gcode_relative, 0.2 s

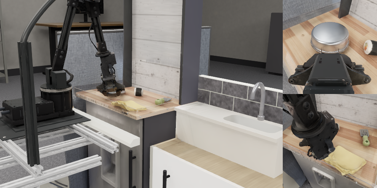R 254 73 23, 53 63 -57, 78 -63 3, 34. Camera -426 -921 322, 62 75 -25, 77 -64 1

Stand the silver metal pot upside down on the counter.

G91 G1 X-1.2 Y0.2 Z-0.4 A0.1 B0.1 C-0.1 S0.0
